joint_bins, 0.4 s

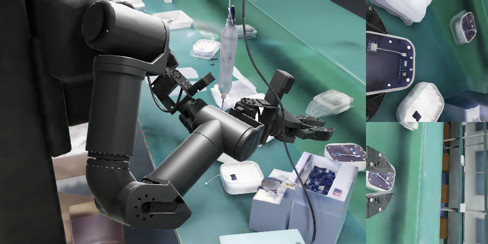R joints 22 -22 -7 -136 -34 34 -29, 477 -338 155, 93 -20 -30, -21 -98 0, 34. L joints -29 32 -64 -119 39 48 5, 349 -115 25, 33 -71 -62, -91 -42 0, 90. Camera -357 -933 754, 48 71 -51, 83 -56 0

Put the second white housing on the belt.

128 128 128 128 128 128 128 79 125 128 136 116 139 143 133 182
